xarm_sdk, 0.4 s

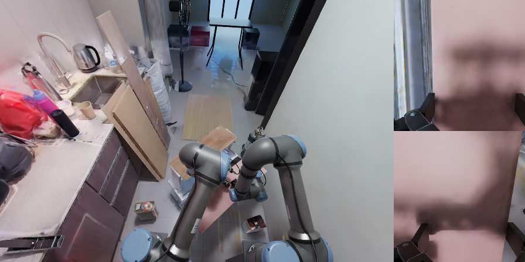R 427 -237 497, -6 21 -98, -74 -67 -10, 88. L 501 -139 498, 6 -23 -97, -73 -67 11, 88. Camera -65 62 1732, 66 3 -75, 8 -100 3
right.set_servo_cartesian([427.2, -237.3, 497.0, -174.0, 11.3, -46.6])
right.set_gripper_position(850)
left.set_servo_cartesian([500.5, -138.6, 497.8, 173.4, -11.7, -46.0])
left.set_gripper_position(850)

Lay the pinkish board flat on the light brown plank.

right.set_servo_cartesian([490.4, -205.1, 577.3, -172.9, 11.0, -46.1])
left.set_servo_cartesian([555.4, -114.4, 576.2, 173.1, -11.9, -46.2])
left.set_gripper_position(848)
